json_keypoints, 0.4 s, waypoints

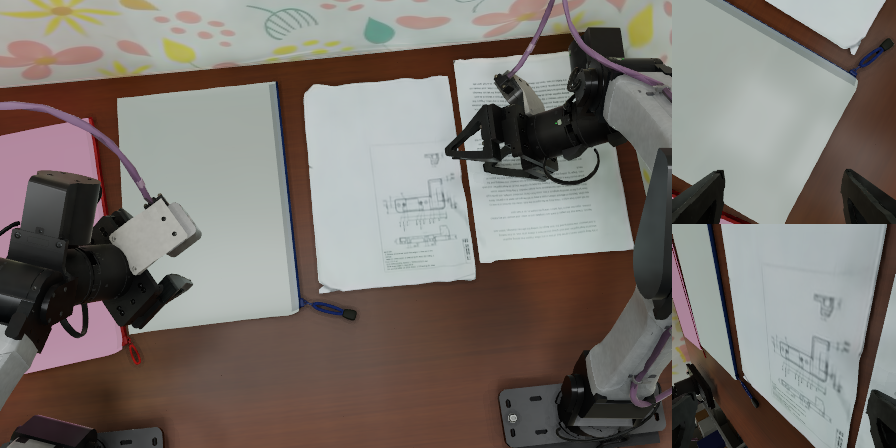R 326 -216 82, 2 77 -64, -2 -64 -77, 90. L 210 170 159, 21 -47 -86, -86 -51 7, 61. Camera 12 -4 1018, 25 -3 -97, -10 -99 0
{"right": {"points": [324.0, -308.1, 158.6, 327.6, -180.9, 123.7, 325.2, -251.2, 39.6]}, "left": {"points": [184.6, 226.1, 261.6, 175.3, 149.3, 161.3, 244.5, 190.7, 155.8]}}

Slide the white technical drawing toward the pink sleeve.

{"right": {"points": [331.2, -300.3, 143.7, 332.2, -169.9, 123.8, 330.6, -230.0, 32.1]}, "left": {"points": [188.6, 185.2, 228.1, 165.8, 108.2, 131.8, 236.6, 126.5, 128.1]}}
